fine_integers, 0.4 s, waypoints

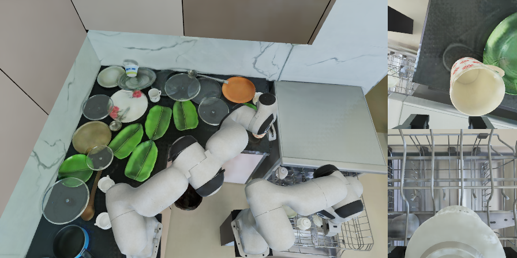R 45 -772 -292, 0 0 -100, -99 14 0, 75. L 460 -382 166, 6 -25 -97, 99 13 3, 33. Camera -132 10 1250, 48 -1 -88, -3 -100 -1
4451,-77168,-29163,20580,-23687,37,7452,45998,-38167,16594,19315,21884,-2185,3284

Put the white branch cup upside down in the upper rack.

4386,-77028,-28978,20593,-23686,-42,3384,45912,-38070,16516,19353,21870,-2204,3360
